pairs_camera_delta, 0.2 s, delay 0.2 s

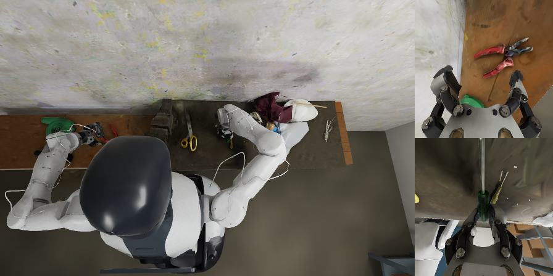R 118 -13 1218, 4 42 91, 97 -23 6, 23. L -625 -27 1146, 30 -23 92, 25 96 16, 111. Camera 1242, 0 -24 -97

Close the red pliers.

R: position x=-11 y=+36 z=+35 rotation rx=-2.7 ry=+3.7 rz=+11.0 grip=-23 | L: position x=+2 y=+7 z=+23 rotation rx=-6.6 ry=-5.6 rz=+16.7
